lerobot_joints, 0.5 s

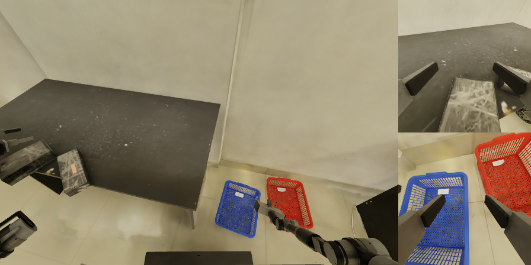R joints 121 -84 -96 6 10 -13 17, 540 -424 220, 60 -13 -79, -35 -93 -11, 59. L joints -108 -68 42 -98 -62 100 55, 588 683 854, 76 -44 -48, -50 -86 -1, 82. Torso joints 428. Base. Camera 145 1 1360, 67 -1 -75, -1 -100 0
{"right_j1.pos": 120.8, "right_j2.pos": -83.7, "right_j3.pos": -95.7, "right_j4.pos": 6.1, "right_j5.pos": 9.6, "right_j6.pos": -12.8, "right_j7.pos": 17.5, "right_grip.pos": 71, "left_j1.pos": -107.7, "left_j2.pos": -68.4, "left_j3.pos": 42.3, "left_j4.pos": -98.3, "left_j5.pos": -62.4, "left_j6.pos": 99.6, "left_j7.pos": 54.6, "left_grip.pos": 100, "t1.pos": 427.6, "forward.pos": 0.0, "left.pos": 0.0, "turn_left.pos": 0.0}

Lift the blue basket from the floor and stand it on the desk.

{"right_j1.pos": 120.8, "right_j2.pos": -83.7, "right_j3.pos": -95.8, "right_j4.pos": 6.1, "right_j5.pos": 9.6, "right_j6.pos": -12.8, "right_j7.pos": 17.7, "right_grip.pos": 71, "left_j1.pos": -109.5, "left_j2.pos": -66.9, "left_j3.pos": 42.8, "left_j4.pos": -99.8, "left_j5.pos": -62.9, "left_j6.pos": 101.5, "left_j7.pos": 51.3, "left_grip.pos": 99, "t1.pos": 398.6, "forward.pos": -0.1, "left.pos": 0.0, "turn_left.pos": 0.0}
